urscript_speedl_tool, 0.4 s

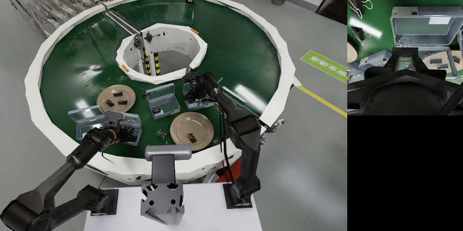R 102 766 588, -7 95 32, -91 7 -40, 20. L -233 737 378, 13 82 56, -98 2 20, 19. Camera 877, -1 84 54, 100 2 0

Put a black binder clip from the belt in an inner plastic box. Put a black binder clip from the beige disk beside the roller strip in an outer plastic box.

speedl(in_tool([-0.003, 0.000, 0.031, 0.05, -0.03, 0.15]), a=5) # right
rq_move(255) # right
speedl(in_tool([0.011, 0.000, 0.040, 0.00, -0.04, 0.00]), a=5) # left
rq_move(255) # left
